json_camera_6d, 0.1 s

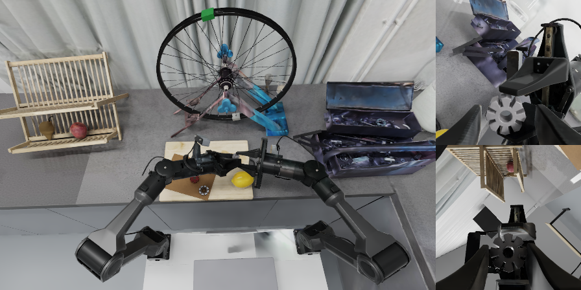R 68 45 726, -94 -17 29, -10 97 24, 32. L 52 47 725, 93 -14 34, 36 26 -89, 44. Camera 904, -2 -51 -86
{"right": {"position": [0.068, 0.045, 0.726], "rotation": [0.322, -0.193, 0.927, -0.103, 0.966, 0.237], "gripper": 0.032}, "left": {"position": [0.052, 0.047, 0.725], "rotation": [-0.037, -0.956, -0.292, 0.365, 0.259, -0.894], "gripper": 0.044}}

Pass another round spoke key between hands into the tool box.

{"right": {"position": [0.068, 0.045, 0.726], "rotation": [0.322, -0.193, 0.927, -0.103, 0.966, 0.237], "gripper": 0.000}, "left": {"position": [0.051, 0.048, 0.725], "rotation": [-0.038, -0.956, -0.291, 0.366, 0.258, -0.894], "gripper": 0.044}}
